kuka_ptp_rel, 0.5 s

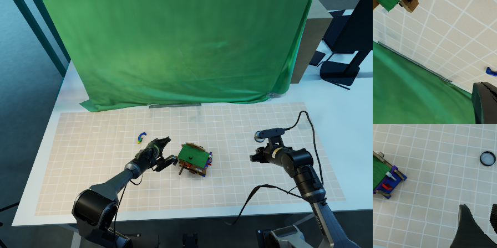R joints 12 62 -63 0 61 0, 270 -238 268, 56 11 -82, 20 -98 0, 26. L joints -30 90 -53 51 21 82, 394 164 130, 70 -8 -71, -32 85 -41, 0. Camera -112 33 1027, 56 0 -83, -2 -100 -2

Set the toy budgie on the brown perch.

L: PTP_REL {A1 5.53, A2 4.78, A3 -0.22, A4 12.82, A5 1.08, A6 0.21}
